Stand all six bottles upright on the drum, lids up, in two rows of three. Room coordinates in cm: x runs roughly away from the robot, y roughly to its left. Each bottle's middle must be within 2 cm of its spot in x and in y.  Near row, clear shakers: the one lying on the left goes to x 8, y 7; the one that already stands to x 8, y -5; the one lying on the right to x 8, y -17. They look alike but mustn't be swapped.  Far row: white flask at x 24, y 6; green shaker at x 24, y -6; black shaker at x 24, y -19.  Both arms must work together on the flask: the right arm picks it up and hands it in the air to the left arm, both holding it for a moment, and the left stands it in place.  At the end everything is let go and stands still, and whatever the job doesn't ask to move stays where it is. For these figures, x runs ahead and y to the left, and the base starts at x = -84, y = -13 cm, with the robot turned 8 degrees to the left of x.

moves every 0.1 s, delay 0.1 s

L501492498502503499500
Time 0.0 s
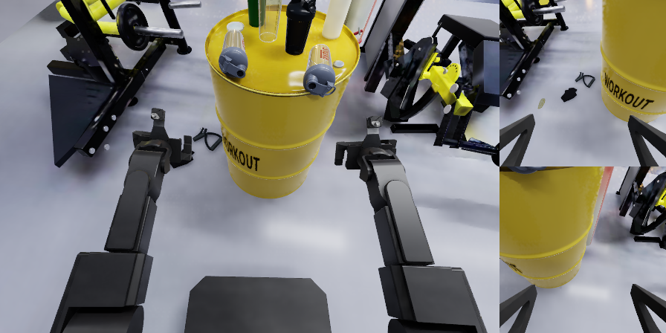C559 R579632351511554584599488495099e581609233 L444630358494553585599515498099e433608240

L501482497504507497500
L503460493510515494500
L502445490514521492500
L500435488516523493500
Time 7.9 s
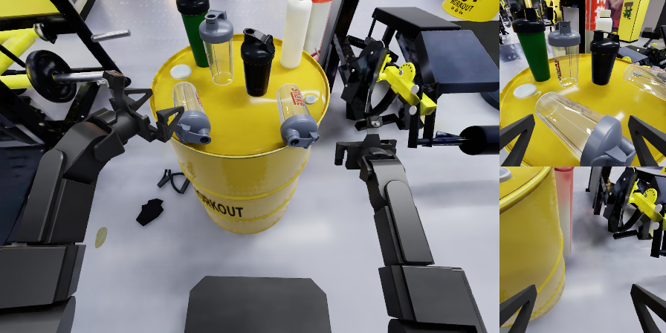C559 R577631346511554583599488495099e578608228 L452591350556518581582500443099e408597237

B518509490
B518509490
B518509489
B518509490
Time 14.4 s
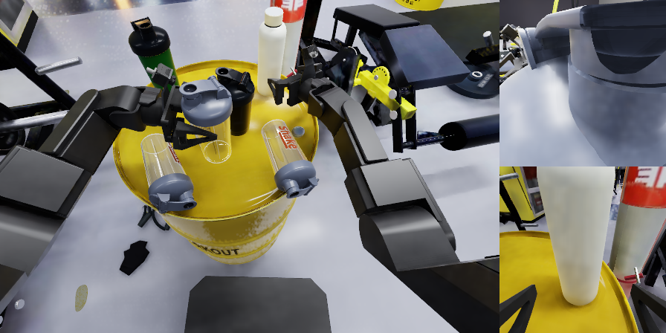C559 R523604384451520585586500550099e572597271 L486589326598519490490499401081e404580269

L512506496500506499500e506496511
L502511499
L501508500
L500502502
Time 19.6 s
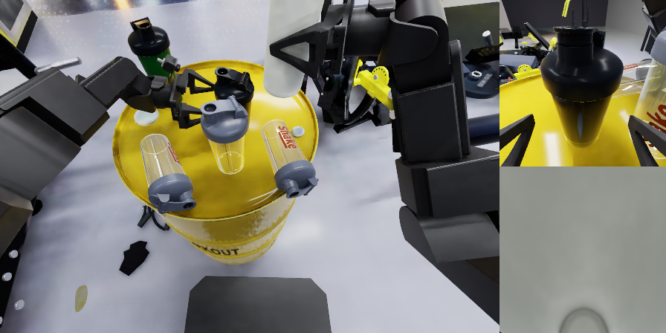C559 R510550336408522532533502594072e588590272 L478602356598517501502500400099e414558295

R504495497
R504494496
R504495496
R503496498
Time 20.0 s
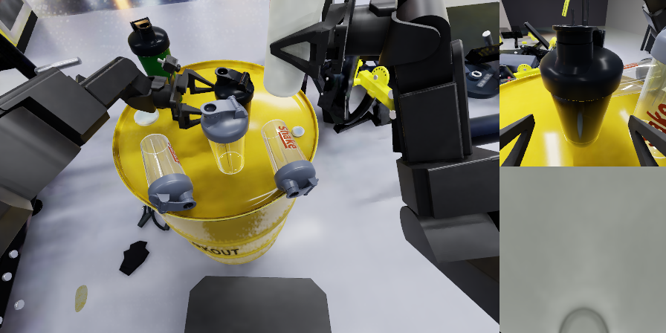C559 R511550335408521533533500594072e588590272 L478603356598518501501500400099e414558295

R502498499
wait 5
L507501501
L513502501
L521503502
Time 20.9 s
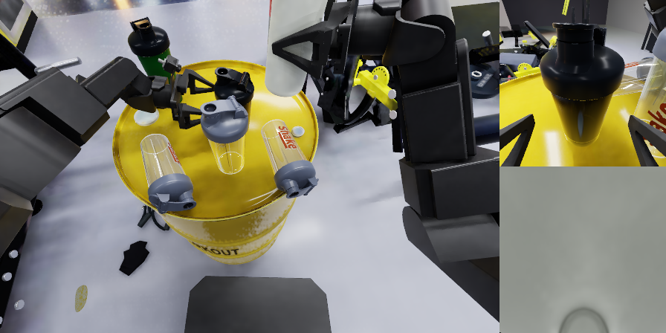C559 R511549335408521533533500594072e589590272 L478603356598520502502500400099e415559295

L531503501
L536503501
L533506499e518508505
L524506498499500498495e513505504
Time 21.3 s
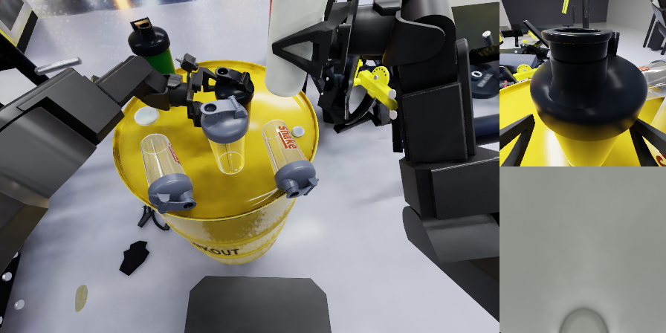C559 R511549335408521533533500594072e589590272 L490602358599517503503501400099e419560297

L515510496499501501495
L508506498499501500493
L506504498498501499493
L504505498499500501493
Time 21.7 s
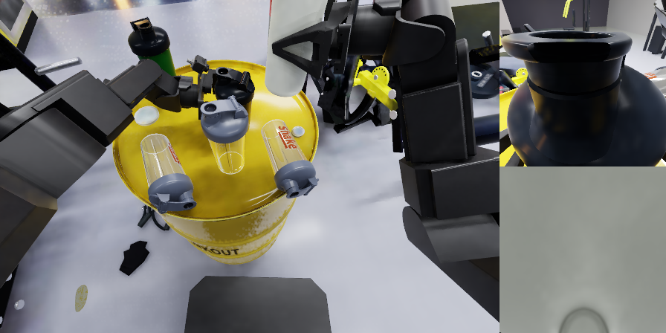C559 R511549335408521533533500594072e589590272 L494604357599517502502500400089e422561297

L502505498499500501493
L502500498500500499493
L502501499500500499493
L502495498500500500493
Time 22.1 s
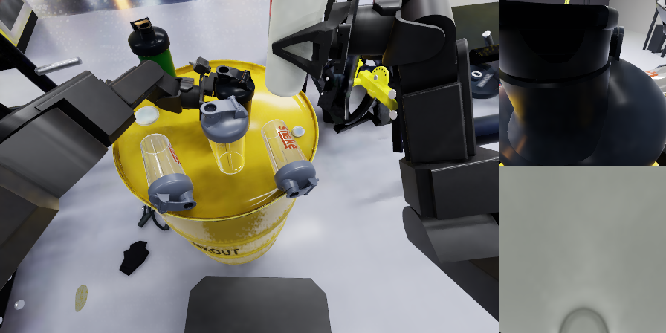C559 R511549335408521533533500594072e589590272 L494605357598518502502500400081e422561297

L502489499500500500495
L506481505500497498495e495500498
L511477514501494498506e498501499
L519482526502487501500
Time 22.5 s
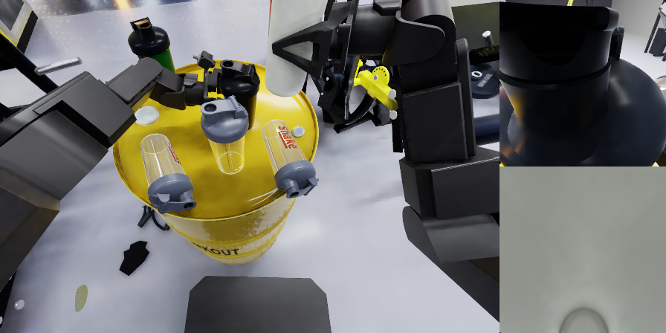C559 R511549335408521533533500594072e589590272 L498601359598520505505499400081e423563297

L529480539501479498500
L536483530501483497500
L540486520501488496500
L526493512501493497500
